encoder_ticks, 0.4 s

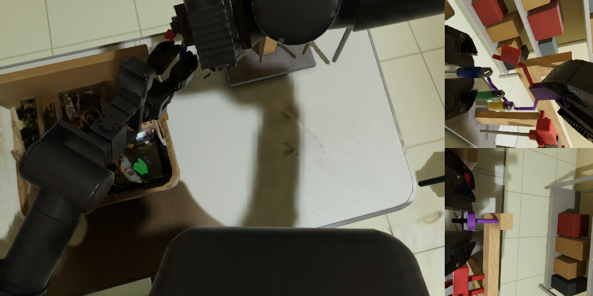R joints -120 -27 114 -113 -157 1 -70, 513 -24 265, 60 -4 -80, 3 -100 7, 26. L joints -17 37 -32 -122 32 38 -1, 518 25 151, 72 -61 -35, -68 -73 -12, 15. Camera 156 24 780, 23 -5 -97, -23 -97 0
680,1742,3347,765,260,2055,1255,26,1857,2468,1688,659,2409,2476,2035,15

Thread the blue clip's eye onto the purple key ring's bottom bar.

680,1742,3347,765,260,2055,1255,0,1854,2455,1677,658,2399,2485,2048,0
